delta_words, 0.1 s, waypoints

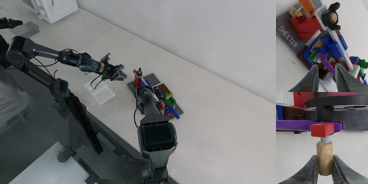R 30 797 462, 3 97 23, 46 19 -87, 19. L -80 732 623, 72 67 18, 69 -71 -13, 23. Camera 907, 0 81 58, 100 0 0

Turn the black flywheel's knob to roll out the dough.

R right 4 up 3 near 7 tipnear 1 close 19 L near 1 tipaway 0 open 1
